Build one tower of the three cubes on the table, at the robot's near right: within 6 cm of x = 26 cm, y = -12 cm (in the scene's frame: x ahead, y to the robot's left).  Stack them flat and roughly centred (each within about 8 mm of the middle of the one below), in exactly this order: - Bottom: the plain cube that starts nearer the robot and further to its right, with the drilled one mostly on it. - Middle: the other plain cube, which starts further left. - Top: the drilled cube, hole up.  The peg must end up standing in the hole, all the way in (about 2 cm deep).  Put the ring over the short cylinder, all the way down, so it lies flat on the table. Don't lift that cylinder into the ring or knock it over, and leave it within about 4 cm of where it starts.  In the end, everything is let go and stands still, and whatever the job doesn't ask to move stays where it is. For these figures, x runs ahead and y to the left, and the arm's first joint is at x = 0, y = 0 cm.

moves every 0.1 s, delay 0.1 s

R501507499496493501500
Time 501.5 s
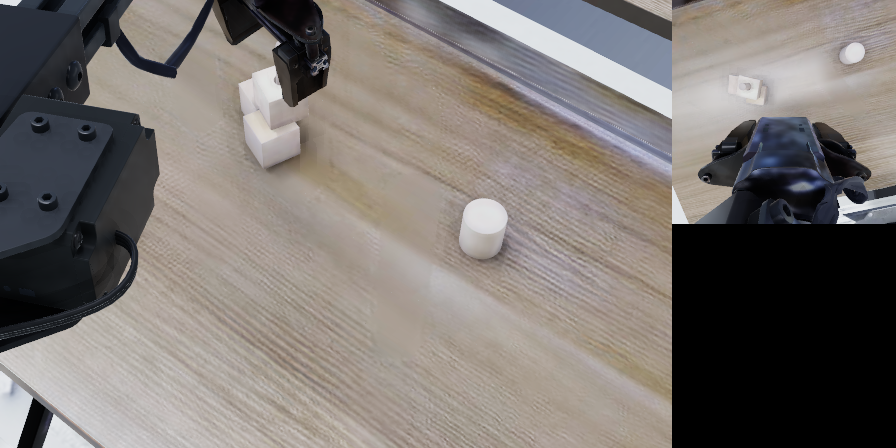C553 R491610357508599508440498580051

R499515499492488503500
R500515499489482503500
R500515497486477503500
R498512499486476503500
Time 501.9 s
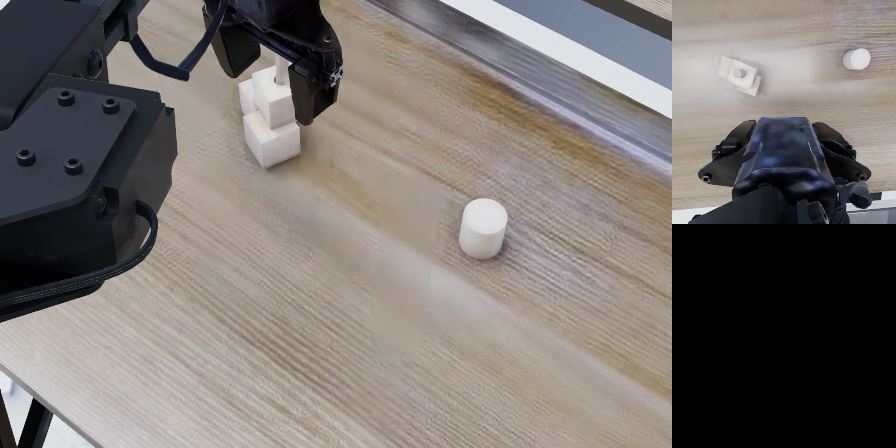C553 R491615355505600495420507559051

R495511500486475502500
R495510501486475503500
R497509501486476503500
R496510501486476502500
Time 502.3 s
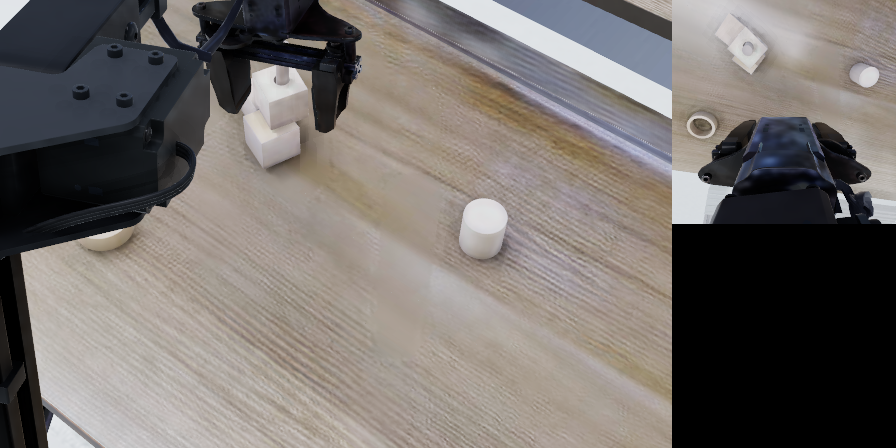C553 R492618353506597477404512525051

R496511501486475502500
R495511501486474503500
R495511501486475503500
R495512501486475502500
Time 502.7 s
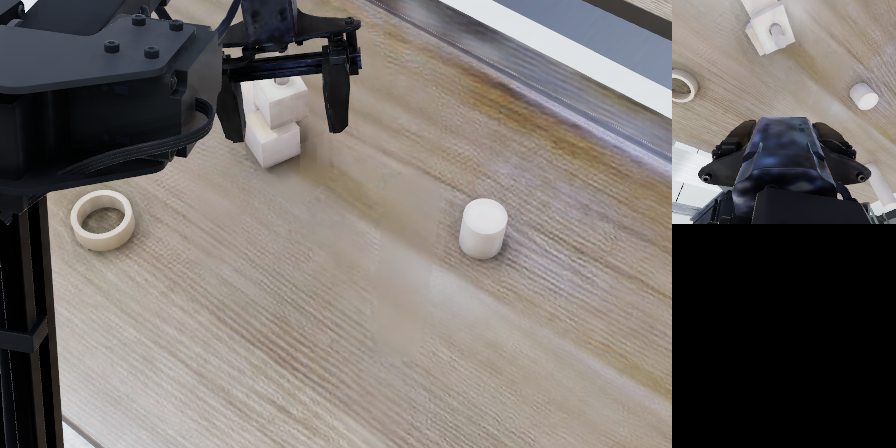C553 R493622352514591462402509485051

R495514501486475502500
R494518500490482502500
R495522500493488502500
R496515500496494501500
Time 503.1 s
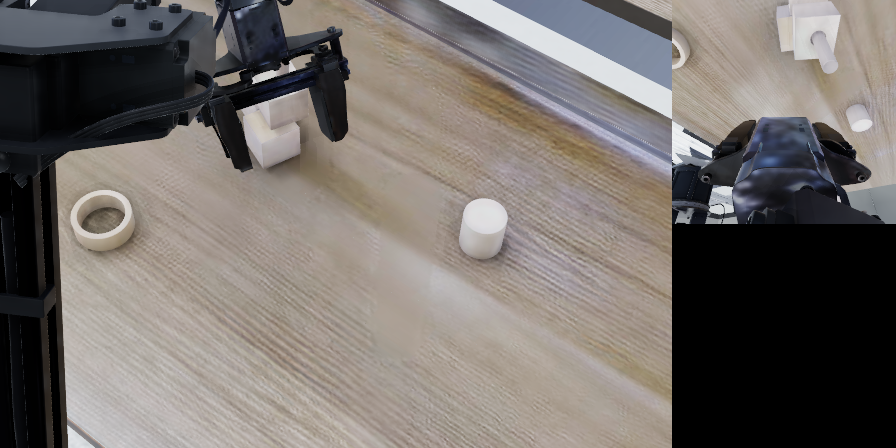C553 R493626352523585453409502458051

R495508502
R495504502
R496504501
R496504501
R496503501
R496503501
R496503501
R496503501
R496503501
R496503501
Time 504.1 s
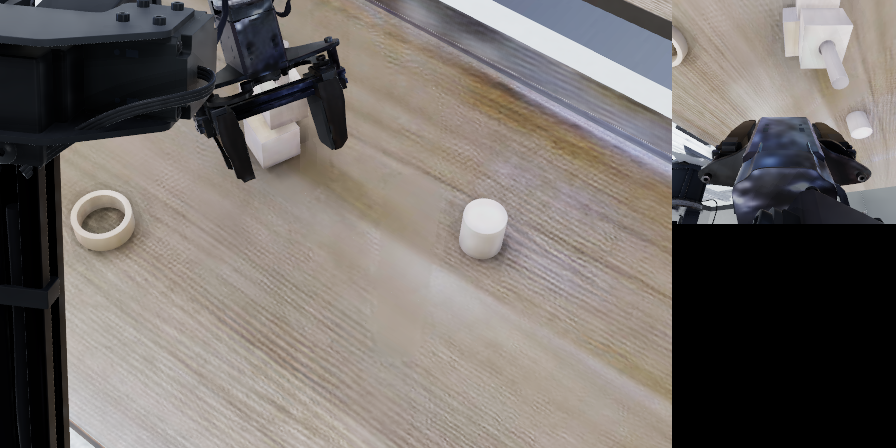C553 R493628352524585453410502457051

R497502501
hold
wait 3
R506494508501501500500
R512488515501503500500
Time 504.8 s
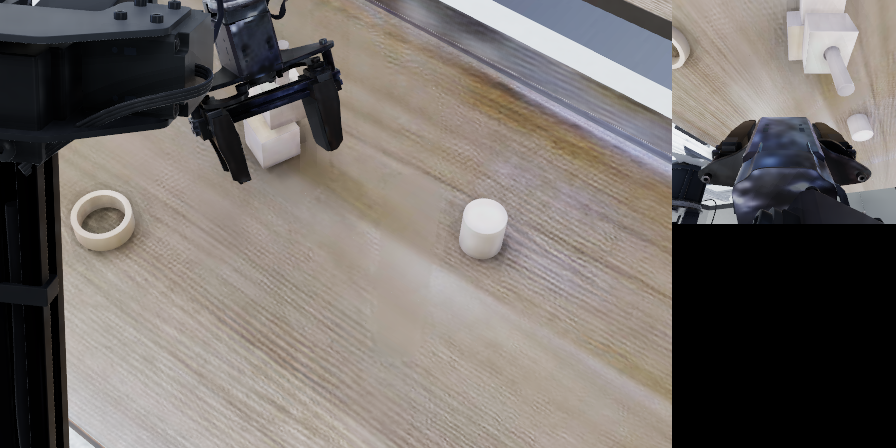C553 R493628353524585453410502456051

R515484526
R515482534
R500495536500500501500
R484507535
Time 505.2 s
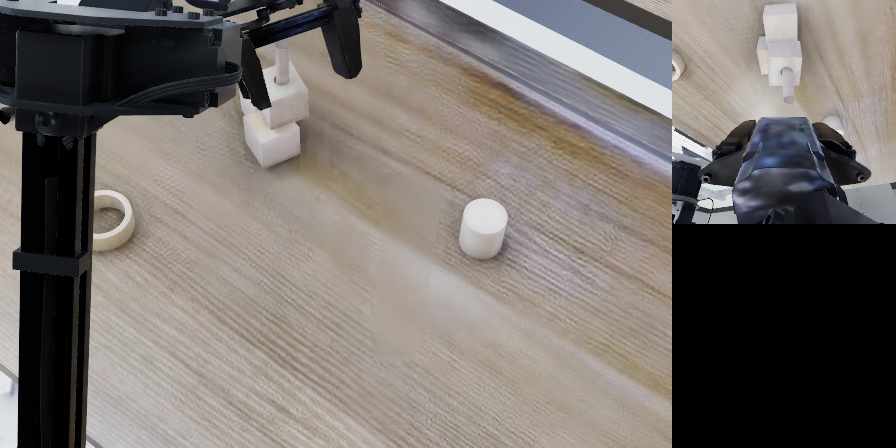C553 R496622364524586454410502457051

R481522525501500501500
R480532517503500501500
R489528506500501500500
R496523500498501501500
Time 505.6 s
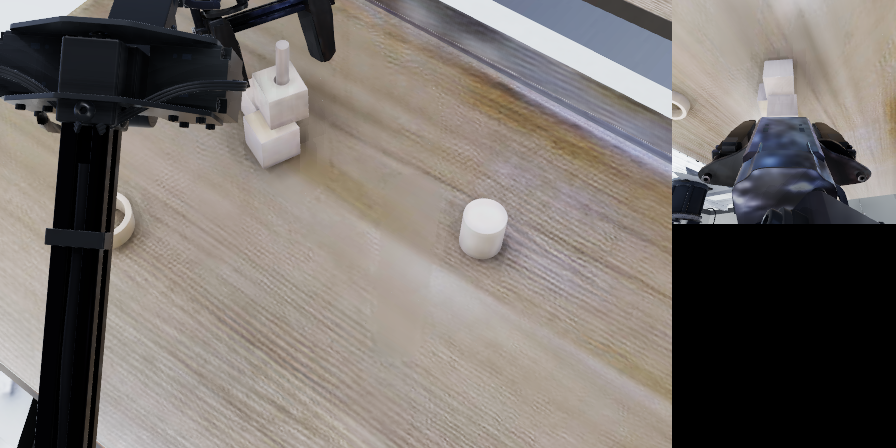C553 R490632373524585453409502458051

R500515499
R501509499
R501505499500501500460
R500502499500501500460
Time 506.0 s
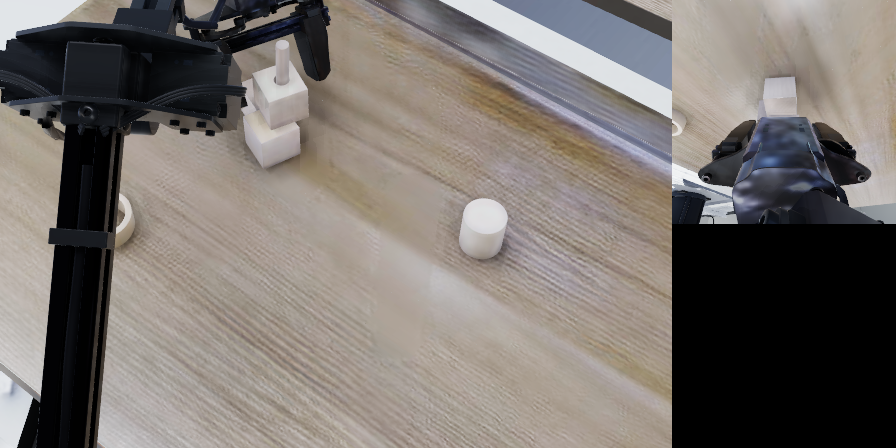C553 R490635373524586454410502457044

R500501499500501500463
R500501500500501500471
R500501499500501501471
R500501499500501501471
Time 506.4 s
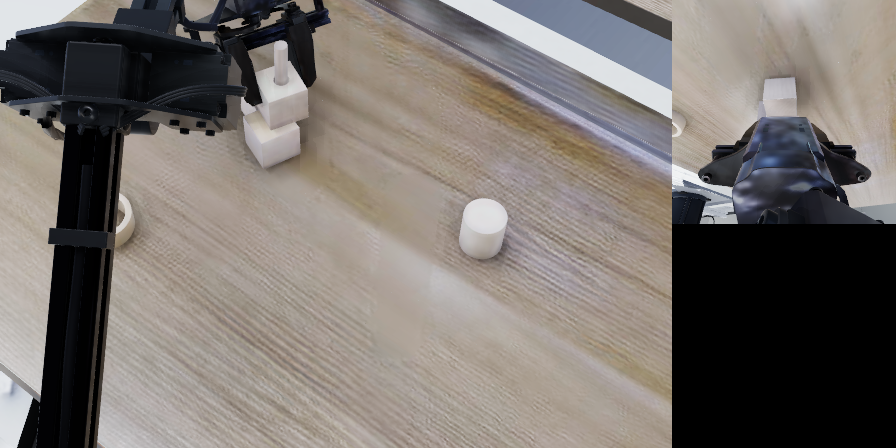C553 R490635373524586454410502457029

R503487500501500500490
R505472500501499499490
R516477489
R525484478502502500490
R532492463
R538498453
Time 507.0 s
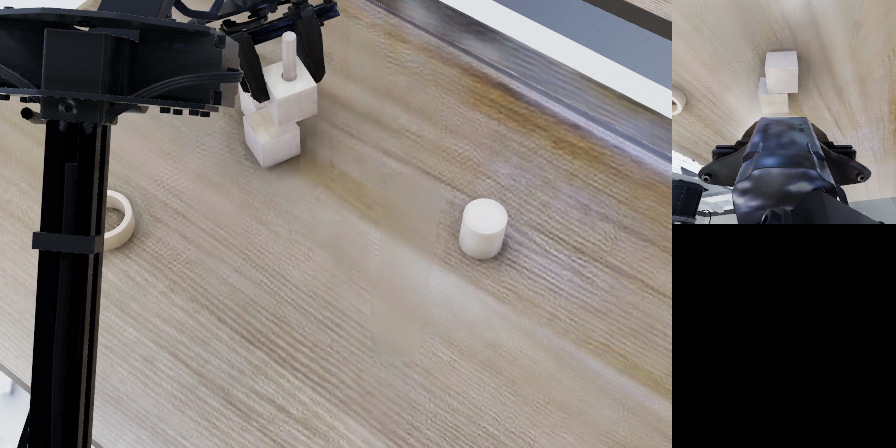C553 R495631365524586455410502457029

R535506454499502500490
R529514461
R518521475498501499490
R509523487
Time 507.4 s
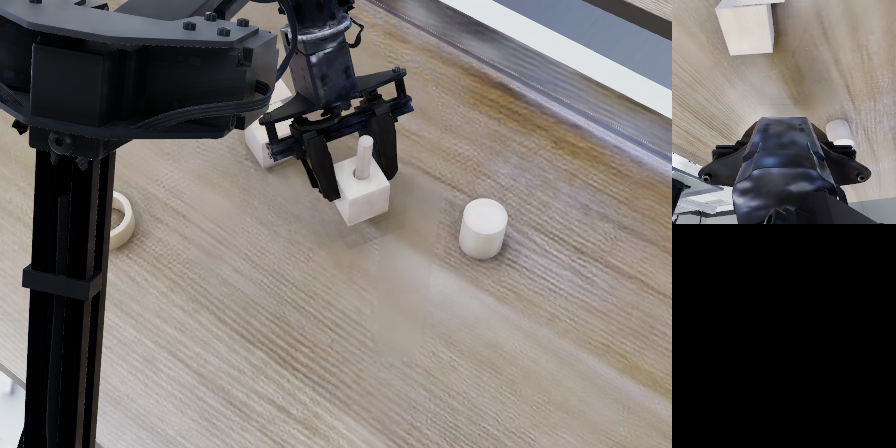C553 R505635351523586454410502457029

R504515495
R503505497
R503500498
R503499499
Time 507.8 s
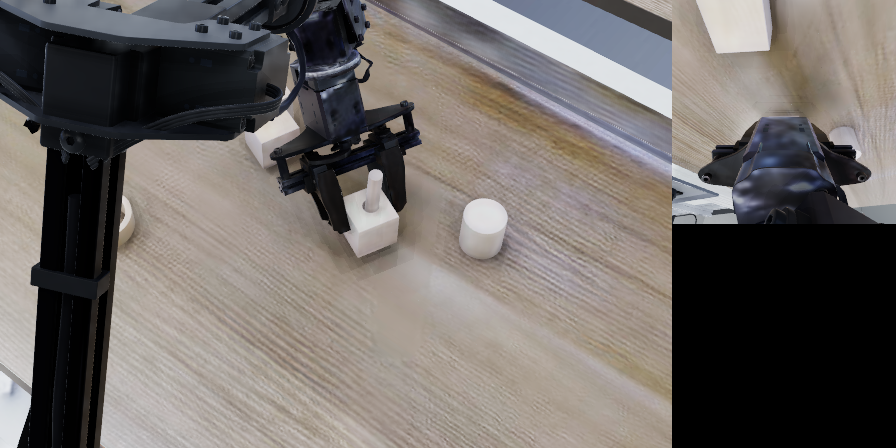C553 R506640349524585454410501457029

R503499499
R503499499
R503499499
R503499499
R503499499
R503499499
R502500499
R502500499
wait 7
R501501503500501500490
R501502507
R500504507501501499490
R500505506
R499504502
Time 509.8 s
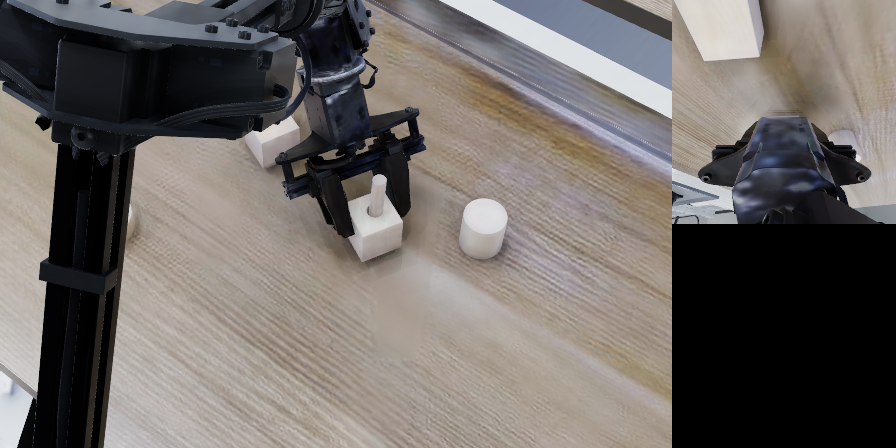C553 R506642350523585453409502458029

R499504501
R499502501500499500515
R499501501500499500515
R499501502500499501512
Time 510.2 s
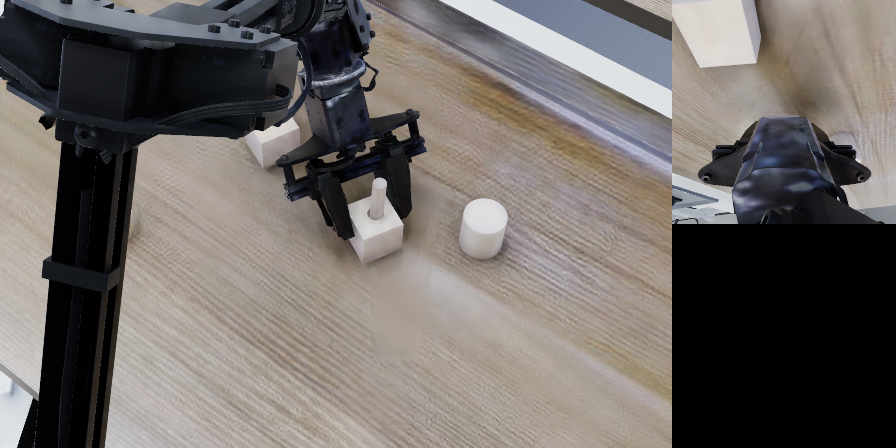C553 R506642350524585453409502458036

R499500502
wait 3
R495488504501499502508
R490476505502498504508
R482475514511495508500
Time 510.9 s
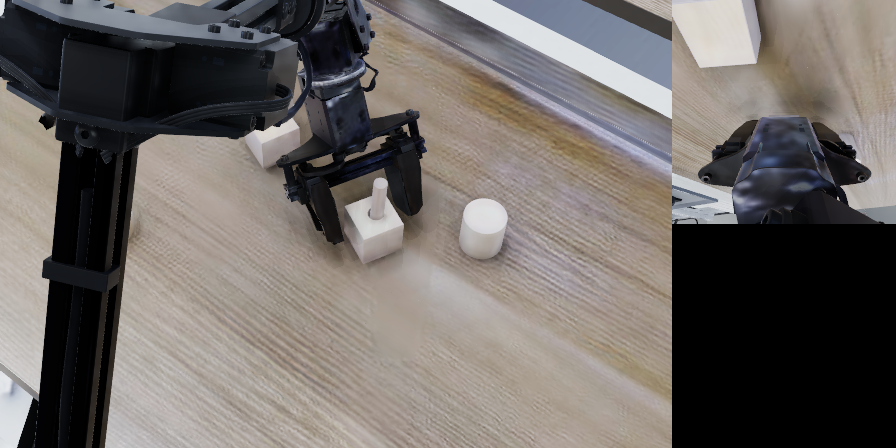C553 R506641350523585453409502458048

R475475521519495511500
R472482526523495513500
R470488529525495514500
R472498527520496512500
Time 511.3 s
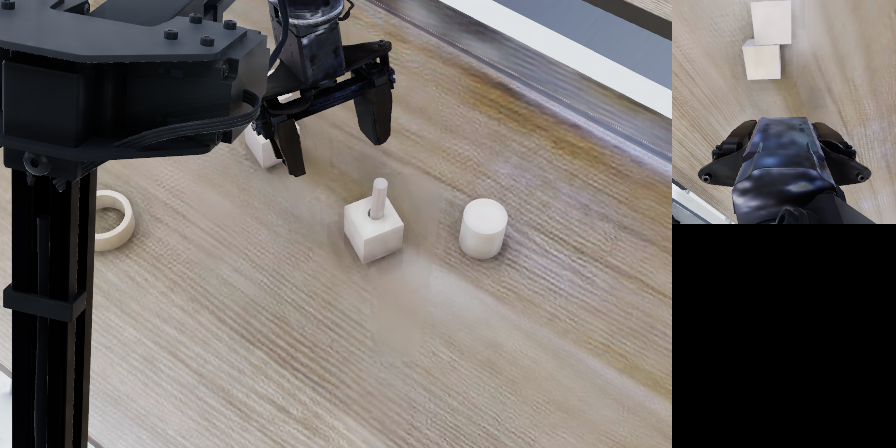C553 R499633360511597480411501454050

R472502528517497509500
R480510516509499506500
R488515504501500503500
R493511499
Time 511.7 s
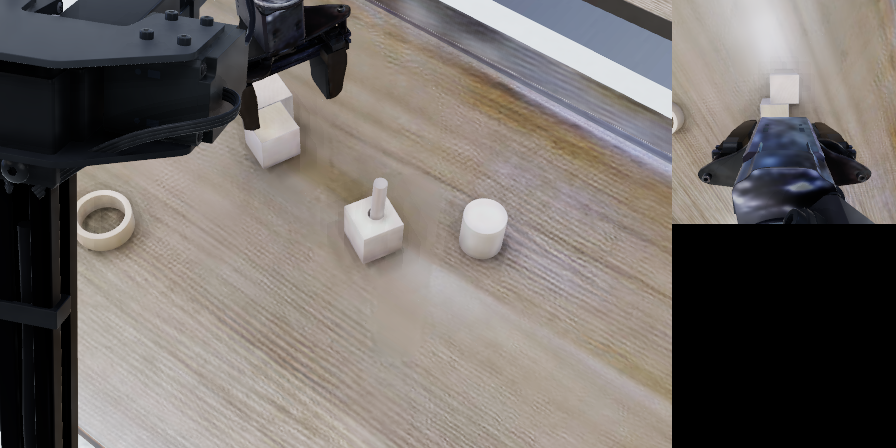C553 R492634369502600501412503453050

R495506499
R495501500
R495501500
R495501500
R495501500
R495501500
R495501500
R495501500
R496501500
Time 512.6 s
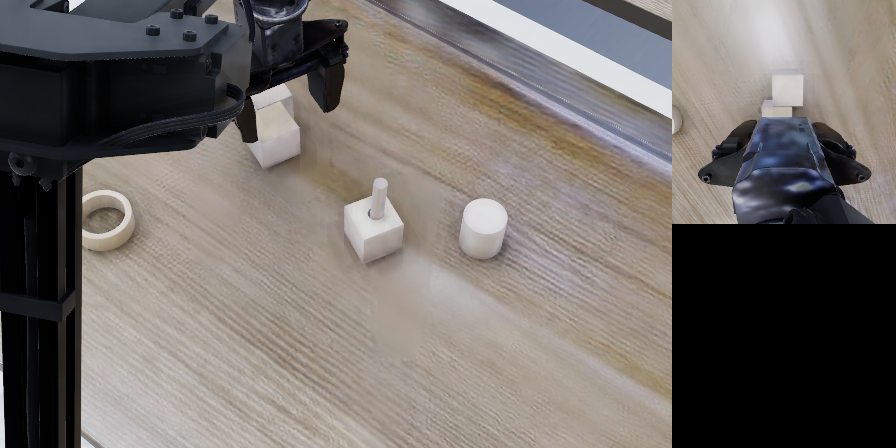C553 R491636369501600500412501452050

R498500501
hold
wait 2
R498507500500499499500
R497514499
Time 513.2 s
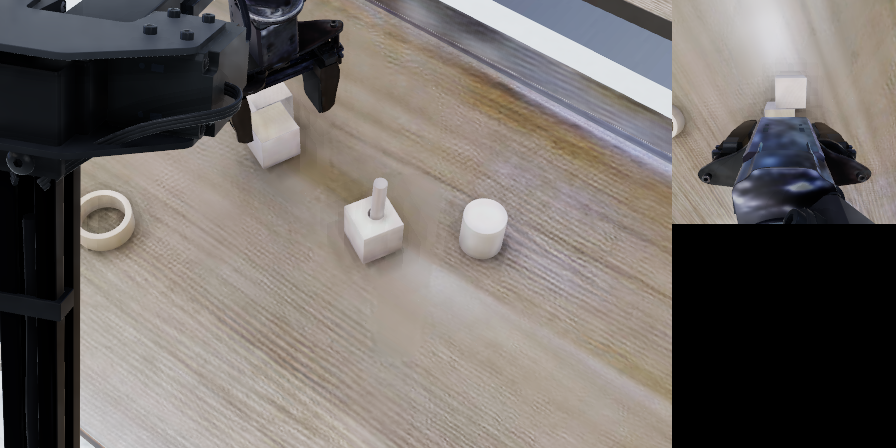C553 R490637369501600501412501452050

R498517498
R500515499
R500512499
R500509499
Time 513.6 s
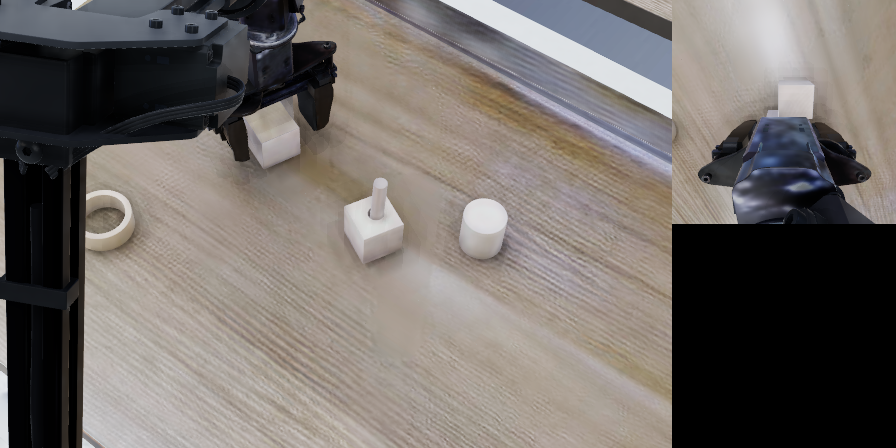C553 R489642369501600500413501451050

R500505499499499499460
R501502499499499499460
R501501500500499500464
R501500500500500500470
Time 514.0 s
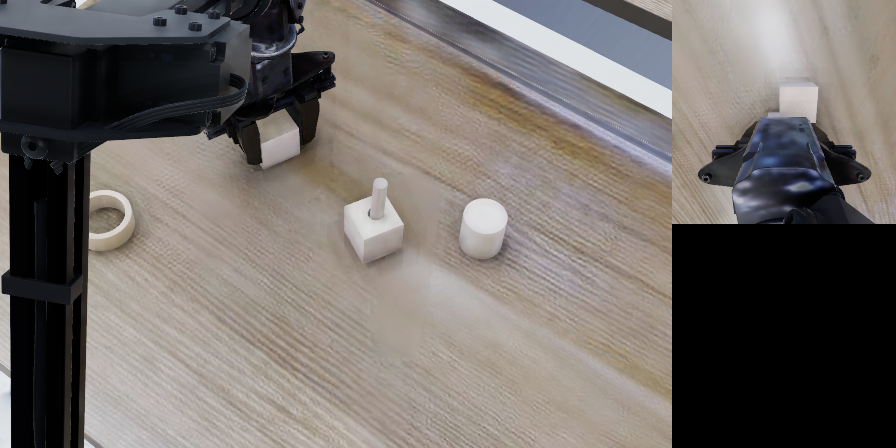C553 R489644369501600500413501451029

R501500500500500499470
R501500500500500499470
R501488498
R502476496
R507468483500504499490
R512462469500508499490
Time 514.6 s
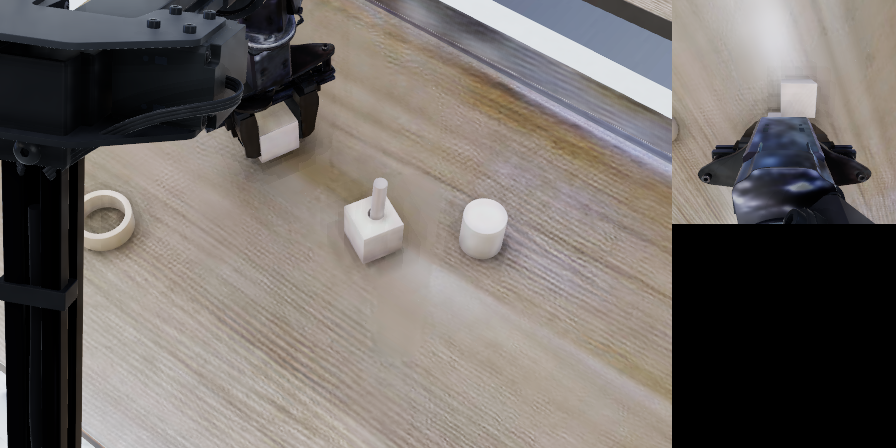C553 R489639367501600500412501452029

R516467458501512500490
R520473454503515499490
R525482450502518499490
R527486449502519499490
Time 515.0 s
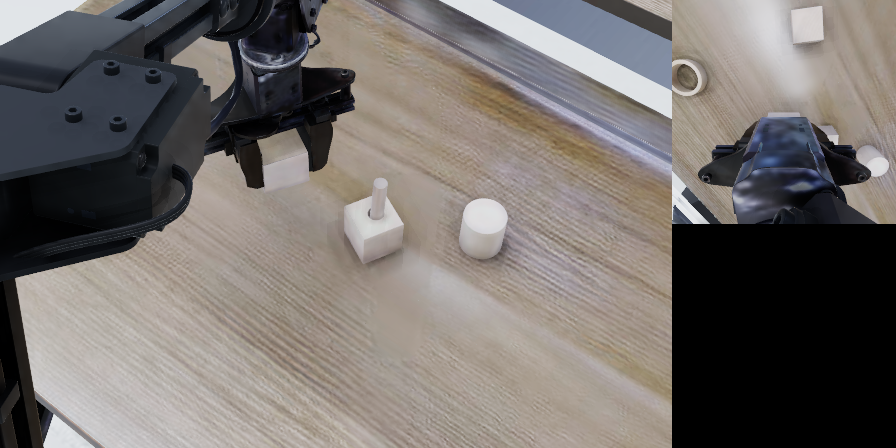C553 R492630350501600499406500465029

R532491450501521499490
R535494451501522499490
R539499454501521500490
R542502456501520499490
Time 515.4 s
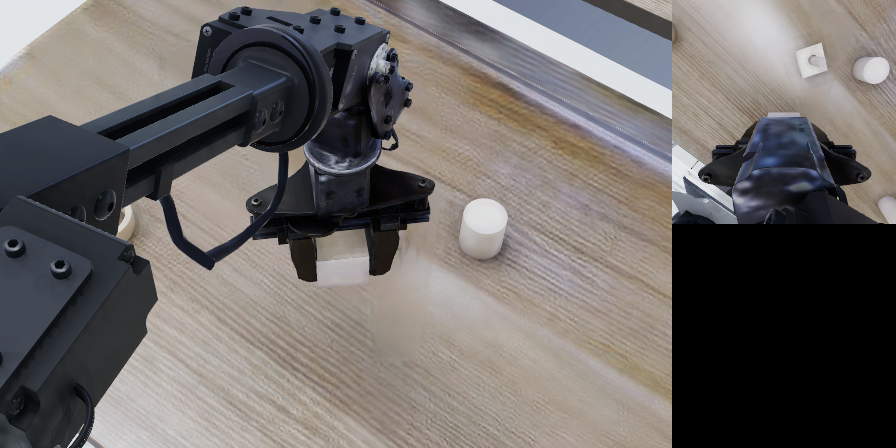C553 R505627328501600499400501496029

R544509459500519500490
R545515461499517501490
R545521469500514500490
R543526476500511499490
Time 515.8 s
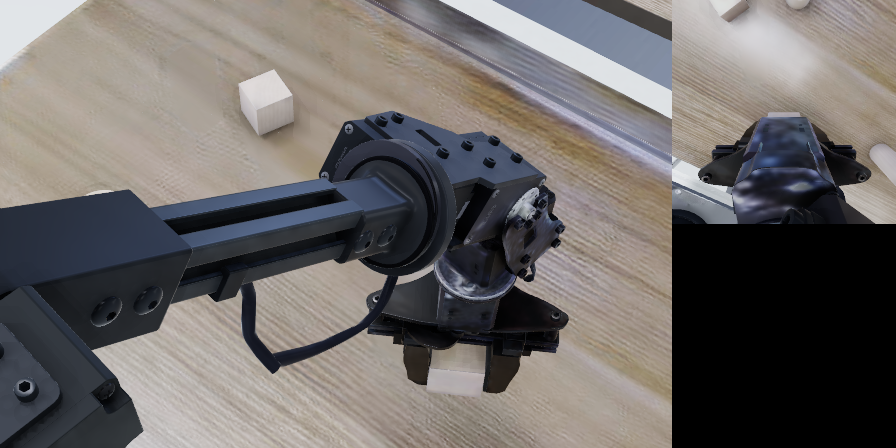C553 R519631315501600500401501515029

R526526484499507500490
R510524489499503502490
R504512496
R502504497
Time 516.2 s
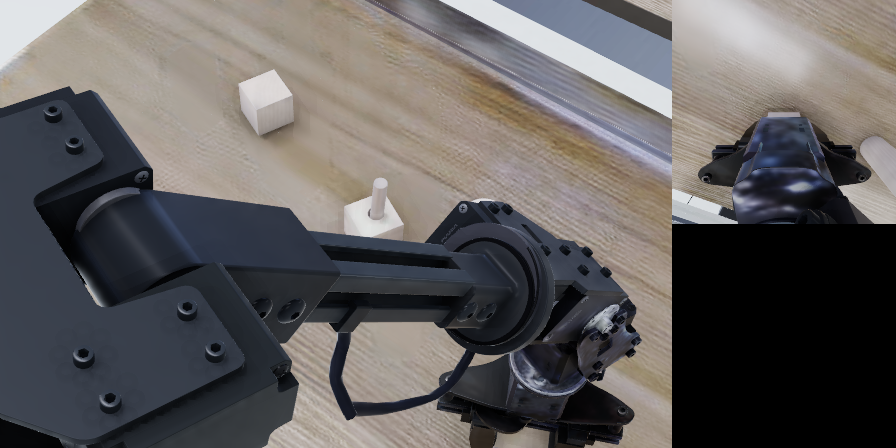C553 R527641309499600498402500522029

R503500498
R503499499
R503499499
R503499499
R502500498
R502500498
R503499499
R503499499
R503499499
R503499499
R503499499
R508500500501501498490
R513500502502502497490
R509502501
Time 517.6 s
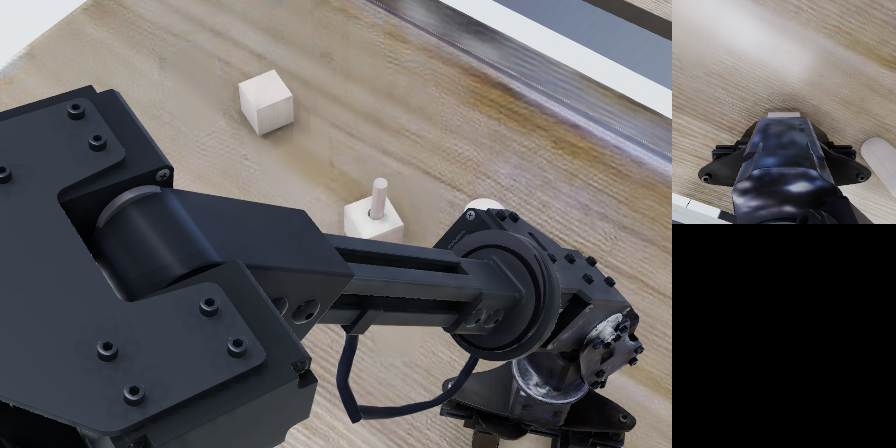C553 R528642309500600499403500523029

R507503501
R503504499
R501504498500500500490
R501502498499500500514
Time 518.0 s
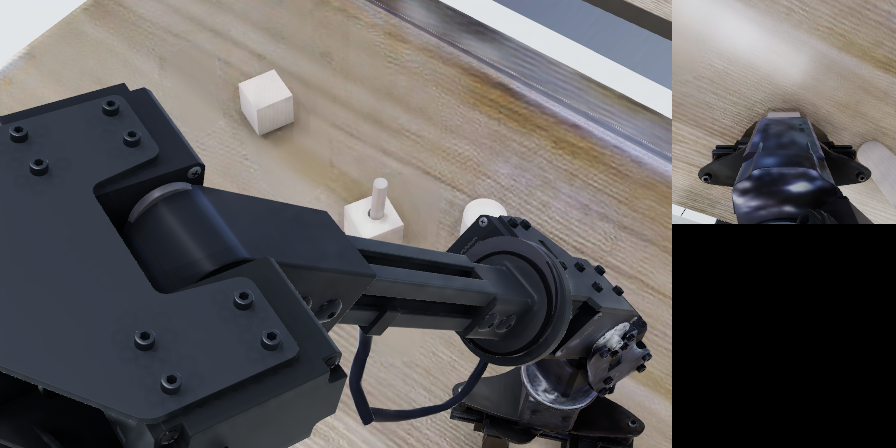C553 R529643309501600500403501523029

R502500498500501500514
R501500498500501500512
hold
R502499499
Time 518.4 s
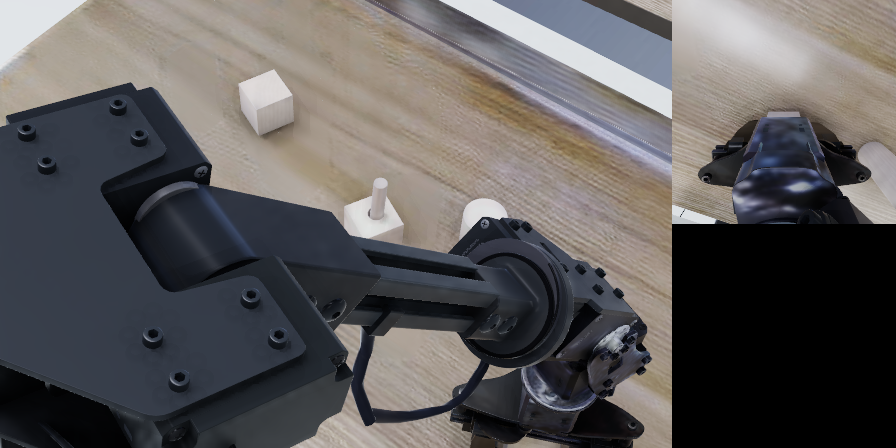C553 R529644309501600499403501523042

R502499499
R502499499
R503487499500501499508
R504474499500501498508
R499467506500499497500
R495463515500498497500
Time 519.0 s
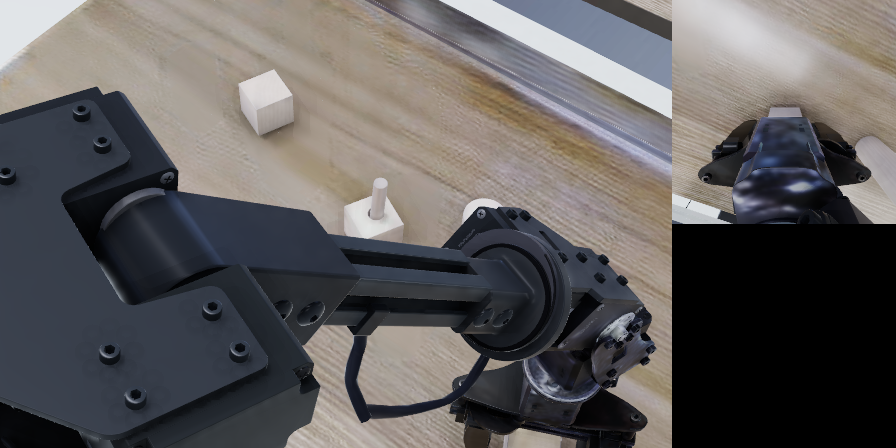C553 R529638309501600500403501525050

R484468528500494498500
R475473540501490498500
R470483545499485500500
R468491547498483501500
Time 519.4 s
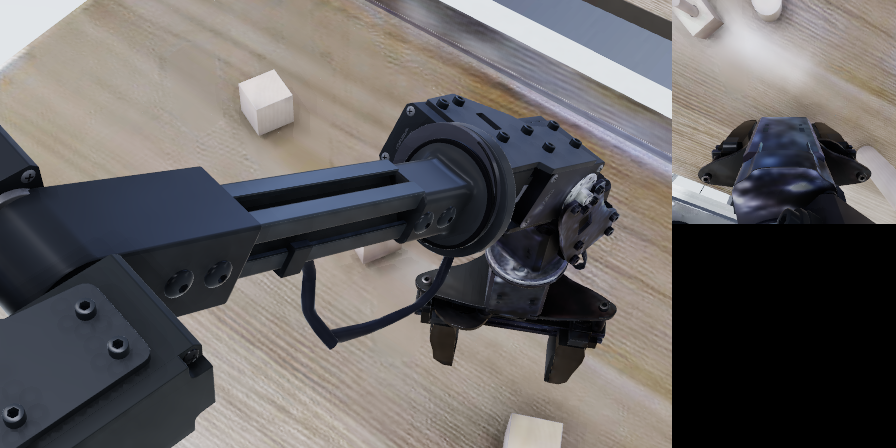C553 R522628321501600500401501517050

R468494548499481500500
R466497547499478500500
R466498547499477499500
R467500548499477499500
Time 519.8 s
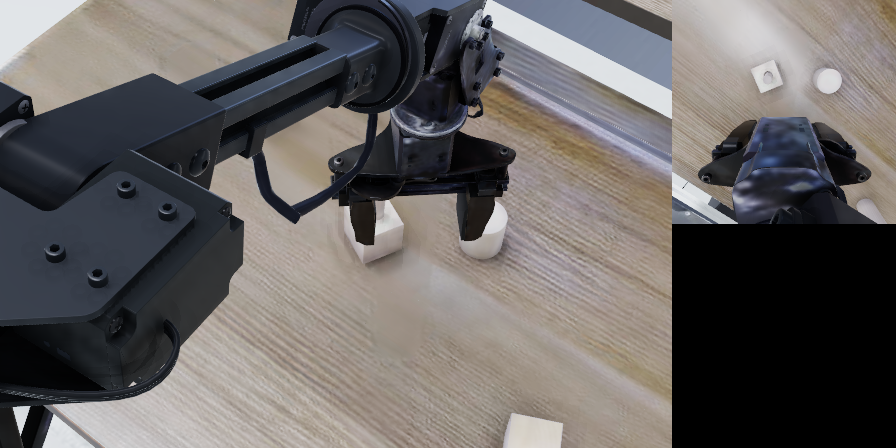C553 R509626343501600501401501488050

R467502547499478500500
R467504546499480500500
R467508546499483500500
R466511546499485500500
